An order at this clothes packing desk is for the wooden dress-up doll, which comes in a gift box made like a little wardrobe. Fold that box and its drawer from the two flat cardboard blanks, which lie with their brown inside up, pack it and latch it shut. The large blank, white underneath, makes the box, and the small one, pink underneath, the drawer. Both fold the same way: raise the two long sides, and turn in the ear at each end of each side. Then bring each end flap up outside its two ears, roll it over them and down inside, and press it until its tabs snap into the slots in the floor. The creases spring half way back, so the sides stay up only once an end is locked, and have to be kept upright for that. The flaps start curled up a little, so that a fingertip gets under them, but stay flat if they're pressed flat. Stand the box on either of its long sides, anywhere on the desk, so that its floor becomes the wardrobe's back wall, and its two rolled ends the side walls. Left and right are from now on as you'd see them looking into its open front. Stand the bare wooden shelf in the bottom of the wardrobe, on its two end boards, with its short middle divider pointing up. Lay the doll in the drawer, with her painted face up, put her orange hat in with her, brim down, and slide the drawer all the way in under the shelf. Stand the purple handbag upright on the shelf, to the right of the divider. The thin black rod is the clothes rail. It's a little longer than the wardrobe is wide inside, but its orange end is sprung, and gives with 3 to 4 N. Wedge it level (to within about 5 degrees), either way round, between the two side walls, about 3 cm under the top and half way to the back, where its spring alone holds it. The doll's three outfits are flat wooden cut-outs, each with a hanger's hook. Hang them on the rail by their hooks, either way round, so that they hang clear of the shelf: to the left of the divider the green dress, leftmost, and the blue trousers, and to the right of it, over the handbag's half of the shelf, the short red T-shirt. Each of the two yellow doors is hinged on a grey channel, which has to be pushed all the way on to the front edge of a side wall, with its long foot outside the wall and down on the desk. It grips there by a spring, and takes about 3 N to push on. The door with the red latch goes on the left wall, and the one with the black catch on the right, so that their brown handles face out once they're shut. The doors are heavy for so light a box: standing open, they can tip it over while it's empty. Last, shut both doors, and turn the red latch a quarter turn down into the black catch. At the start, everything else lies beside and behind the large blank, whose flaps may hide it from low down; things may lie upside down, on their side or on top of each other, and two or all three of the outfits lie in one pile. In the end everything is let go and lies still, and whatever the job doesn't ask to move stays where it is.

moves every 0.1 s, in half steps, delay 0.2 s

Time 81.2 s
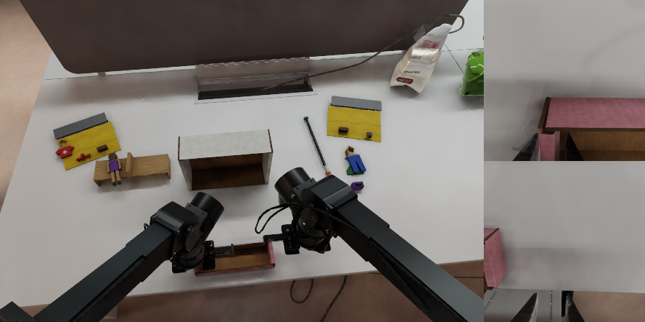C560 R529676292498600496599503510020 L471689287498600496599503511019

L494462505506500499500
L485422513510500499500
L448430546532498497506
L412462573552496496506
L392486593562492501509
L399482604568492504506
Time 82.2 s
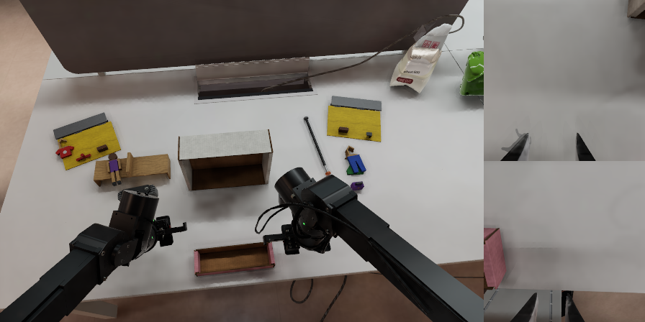C560 R529676292498600496599503510020 L444679308494590544598497519034

L397464606566478522508
L395466600564476525506
L434470565543484518500
L473474530523494508500
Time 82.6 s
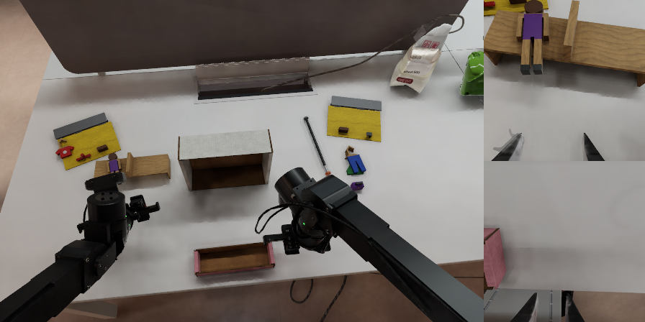C560 R529676292498600496599503510020 L424677327477565572595500530043

L499480512510500501500
L501490508
L501492506
L501490506
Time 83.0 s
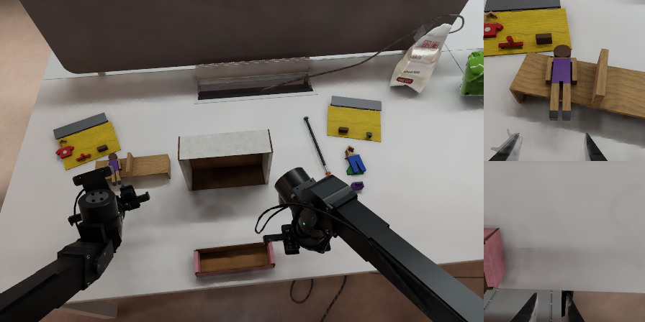C560 R529676292498600496599503510020 L418674333470555578594501535045

L501492506
L502494504
L502496504
hold
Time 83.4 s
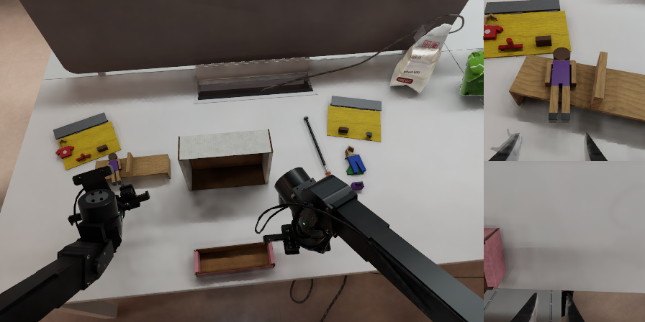C560 R529676292498600496599503510020 L418673333470554579594501535045

hold
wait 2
R485478507509474511500 L497514512
R469454513516448521500 L492526525
R458440519524432526506 L492532529
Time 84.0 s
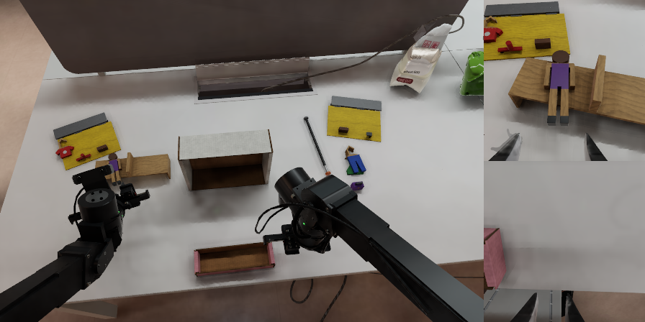C560 R529676292497600496599504512020 L418673334470553579594500535045

R456442518528428524506 L489530531
R456444520532428521506 L490522527
R456444518535428519500 L492516521
R456444518537430517500 L495506512
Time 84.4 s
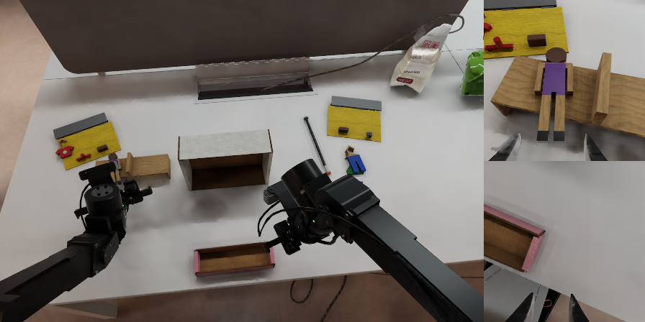C560 R522665296481598506586514550026 L417680339470554579594501535045

R456442518541430517500 L498502504
R456442520545430516505 L498500502502502502463
R456442520547432514505 L498500502500502502463
R456444518549434510505 L500460498500502498477
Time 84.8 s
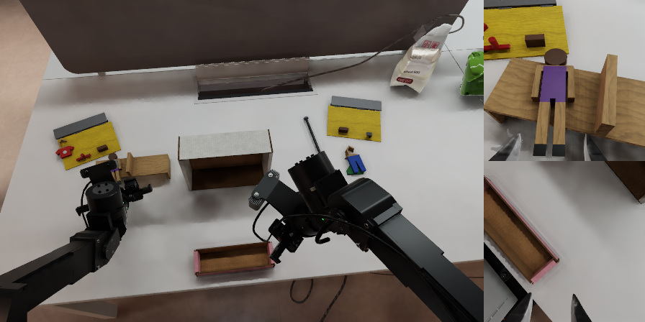C560 R515655300465592516555506583029 L416681341470553579594501535039

R456444518551436510500 L504424494500500494490
R456442516553438508500 L529394486511502469490
R456440516555440509500 L552390478519506445490
R458440517560442507505 L575406468516510429490
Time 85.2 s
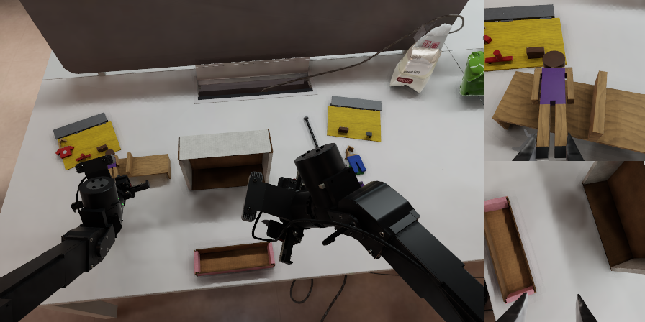C560 R507645304450583525518481597034 L417672341472553580594497534020

R456438518562442505505 L583418465513512421490
R456438516564444505505 L585426463509512418490
R456440516564446503500 L583428463505514416490
R471460512542466503500 L585434463499516418490
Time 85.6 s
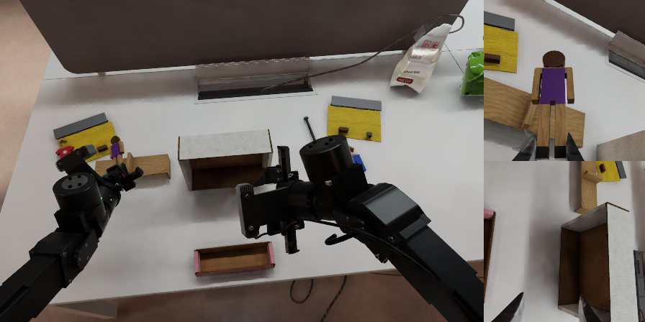C560 R500634308437571532486449585039 L431653337499549587585455527020

R485480507520484504500 L586436461495518417490
R494498503506494502500 L588446461489522419490
R496500502 L586450461485524418490
R496502504 L588456459478526422490
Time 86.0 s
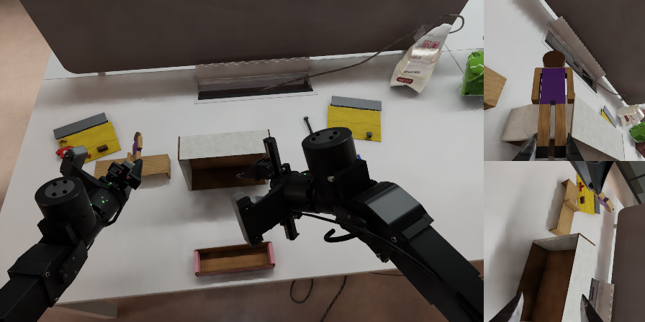C560 R495627310430562535472431567041 L449639331531540586554418519020

R496502504 L588456459476528424490
R498500502 L588462459470530425490
L588468459466532429490
L588480459461536435490
